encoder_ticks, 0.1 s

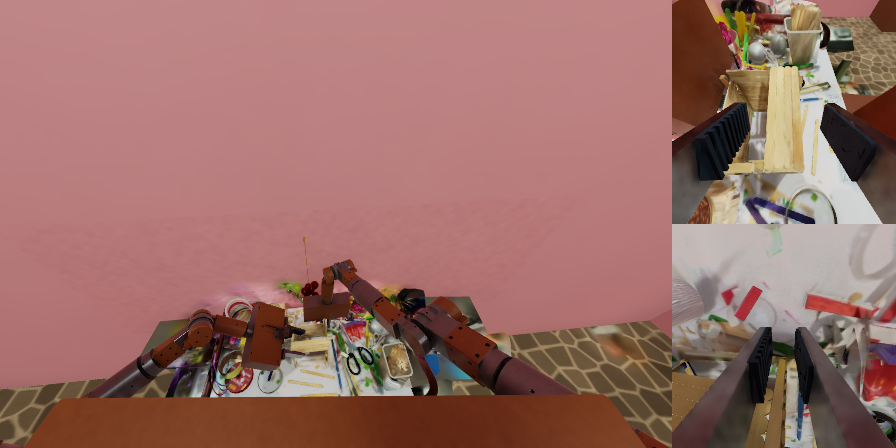R joints 149 -115 -114 -7 14 71 19, 458 35 20, -6 6 -100, 16 -98 -7, 17. L joints -91 -68 134 -115 -48 60 42, 339 104 153, 6 -76 -65, -100 -8 0, 57. Torso joints 98. Base. Camera 55 1 879, 75 -1 -66, -1 -100 1
3744,735,756,1967,2204,2851,2265,17,1012,1274,3575,737,1502,2735,2527,57,98,0,0,2048

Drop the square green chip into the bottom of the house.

3744,735,756,1967,2204,2851,2265,17,1012,1270,3575,751,1502,2727,2537,56,98,0,0,2048
